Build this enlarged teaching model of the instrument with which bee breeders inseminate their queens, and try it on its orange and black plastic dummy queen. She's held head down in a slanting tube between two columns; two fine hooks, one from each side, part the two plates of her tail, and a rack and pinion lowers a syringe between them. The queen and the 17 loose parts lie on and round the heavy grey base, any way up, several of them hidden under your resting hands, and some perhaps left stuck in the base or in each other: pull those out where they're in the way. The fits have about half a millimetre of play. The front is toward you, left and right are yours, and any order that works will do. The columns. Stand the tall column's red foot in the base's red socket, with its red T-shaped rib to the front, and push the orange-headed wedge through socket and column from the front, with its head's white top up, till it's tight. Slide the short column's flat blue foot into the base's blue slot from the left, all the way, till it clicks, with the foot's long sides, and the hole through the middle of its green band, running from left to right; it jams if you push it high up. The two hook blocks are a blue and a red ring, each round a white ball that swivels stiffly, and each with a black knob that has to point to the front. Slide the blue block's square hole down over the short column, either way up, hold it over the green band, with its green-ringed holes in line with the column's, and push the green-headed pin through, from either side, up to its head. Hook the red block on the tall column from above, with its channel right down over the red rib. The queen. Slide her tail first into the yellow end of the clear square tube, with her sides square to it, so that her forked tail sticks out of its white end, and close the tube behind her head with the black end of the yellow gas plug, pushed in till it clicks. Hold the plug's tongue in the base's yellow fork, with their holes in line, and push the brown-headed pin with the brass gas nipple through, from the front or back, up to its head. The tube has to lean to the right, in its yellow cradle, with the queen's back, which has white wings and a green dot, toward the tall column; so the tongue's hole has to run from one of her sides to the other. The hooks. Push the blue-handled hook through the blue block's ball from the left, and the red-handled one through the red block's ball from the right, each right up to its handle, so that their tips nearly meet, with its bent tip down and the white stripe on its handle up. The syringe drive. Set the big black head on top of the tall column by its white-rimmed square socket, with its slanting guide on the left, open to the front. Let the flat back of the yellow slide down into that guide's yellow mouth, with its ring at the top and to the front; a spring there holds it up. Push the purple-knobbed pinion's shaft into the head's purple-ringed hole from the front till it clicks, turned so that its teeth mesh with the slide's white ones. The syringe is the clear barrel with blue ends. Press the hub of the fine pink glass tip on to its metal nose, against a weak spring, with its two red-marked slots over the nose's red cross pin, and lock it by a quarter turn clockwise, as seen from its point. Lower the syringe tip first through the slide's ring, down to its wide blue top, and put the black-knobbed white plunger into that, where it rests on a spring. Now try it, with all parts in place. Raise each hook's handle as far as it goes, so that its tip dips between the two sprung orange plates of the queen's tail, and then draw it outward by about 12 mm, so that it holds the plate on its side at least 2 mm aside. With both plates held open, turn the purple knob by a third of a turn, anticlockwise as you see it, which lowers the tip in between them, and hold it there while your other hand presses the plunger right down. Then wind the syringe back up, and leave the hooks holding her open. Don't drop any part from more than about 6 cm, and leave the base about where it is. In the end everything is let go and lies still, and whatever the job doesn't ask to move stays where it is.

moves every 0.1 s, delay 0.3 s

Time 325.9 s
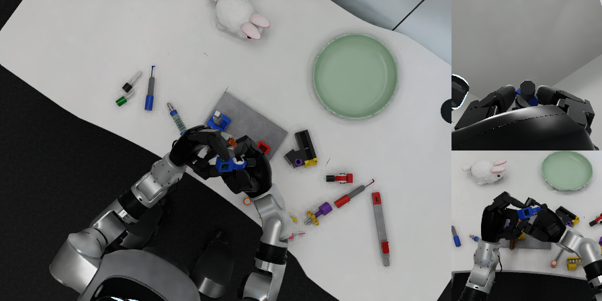C586 R509791262462408509489514598026e522815197 L502790262580461454519444581021e440820228

L501500500500500501518
L501500500500500501518
L500500500500500500514
L500500500500500500509
L500500500500500500507
L500500500500500500506
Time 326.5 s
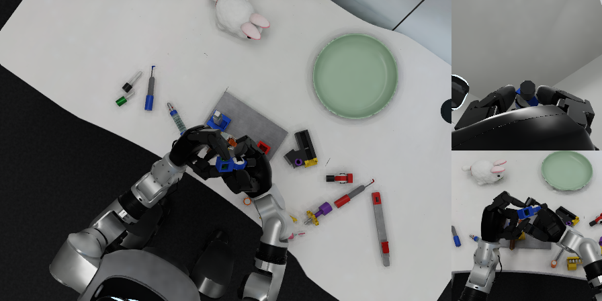C586 R509791262462408509489514598026e522815197 L503790262580461454519444581026e440820228

L500500500500500500506
L500500500500500500505
L500500500500500500505
L500500500500500500505
L500500500500500500505
hold
L494503504
L487506508
L482509511
L481510512
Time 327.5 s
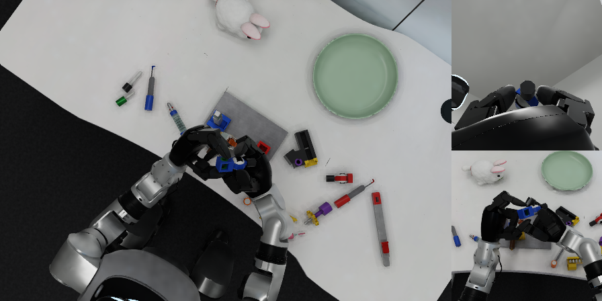C586 R509791262462408509489514598026e522815197 L502790262580461454519444581029e439820228

L476493514499498499500
L471476516498496497500
L465454507498498498500
L462442498
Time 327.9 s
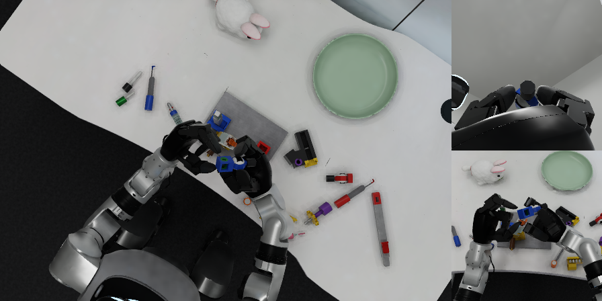C586 R509791262462408509489514598026e522815197 L496792266580461454519444581029e435820229

L477469499500497513500
L495501504500494526500
L504534520497488534500
L504549530495485535500
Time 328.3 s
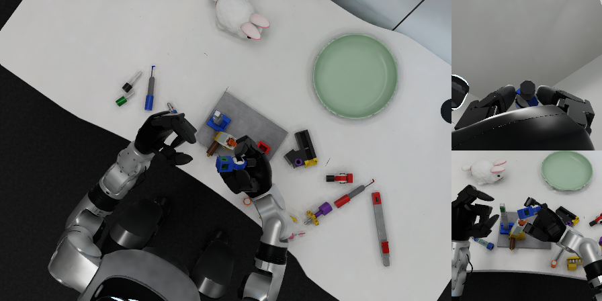C586 R509791262462408509489514598026e522815197 L485777267582463456519445581029e426818232

L497558538494482535500
L491562541492480535500
L480559541491479534500
L473558540490478533500
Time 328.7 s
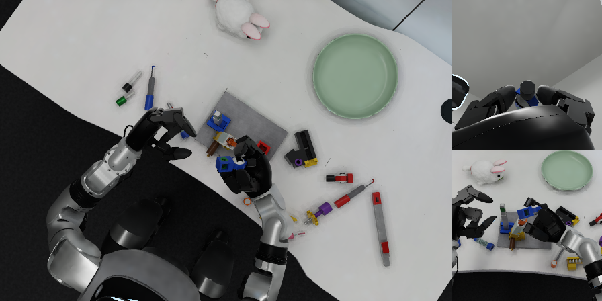C586 R509791262462408509489514598026e522815197 L486792274595499469528459587029e419814236

L464554538490476532500
L458551537489474531500
L449545533489473529500
L443541530489471528500
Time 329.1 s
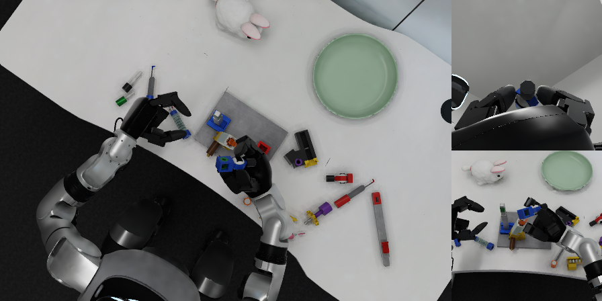C586 R509791262462408509489514598026e522815197 L479813286593535489519480596029e415811238

L437535524489470526500
L433531520489468525500
L430523515491466523500
L428520510492464523500
